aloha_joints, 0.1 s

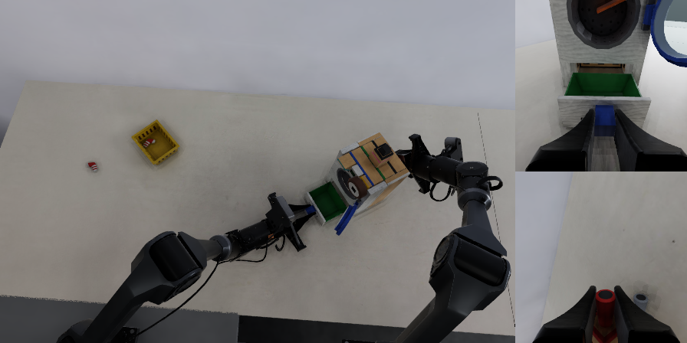R joints -23 128 -89 57 45 -6, 508 -400 80, 61 37 -70, -59 -38 -71, 17. L joints -46 141 -69 13 -53 -4, 356 -158 30, 50 -83 -26, -86 -51 0, 18. Camera 71 -36 966, 39 2 -92, 6 -100 0
[-0.807, 2.458, -1.206, 0.225, -0.931, -0.070, 0.18, -0.406, 2.233, -1.562, 0.996, 0.786, -0.098, 0.17]

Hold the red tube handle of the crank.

[-0.811, 2.468, -1.241, 0.220, -0.908, -0.080, 0.00, -0.412, 2.235, -1.559, 0.999, 0.785, -0.102, 0.00]
